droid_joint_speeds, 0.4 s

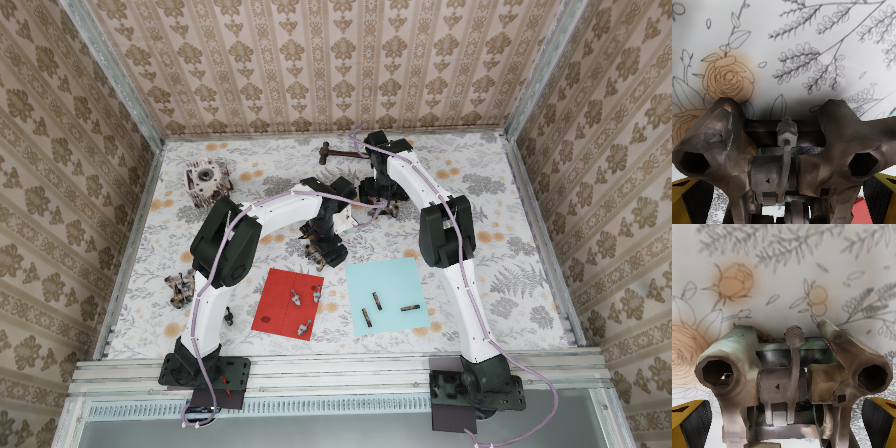R joints 24 147 134 -68 3 14, 488 -95 34, 15 1 -99, 16 -99 1, 77. L joints -37 124 93 -60 0 11, 322 59 35, -1 0 -100, -75 -66 0, 77. Camera -152 -30 946, 52 6 -85, 7 -100 -3

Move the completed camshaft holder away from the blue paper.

[0.00, 0.01, 0.02, 0.00, 0.00, 0.00, 0.21, 0.00, 0.00, 0.00, 0.00, 0.00, 0.01, 0.20]
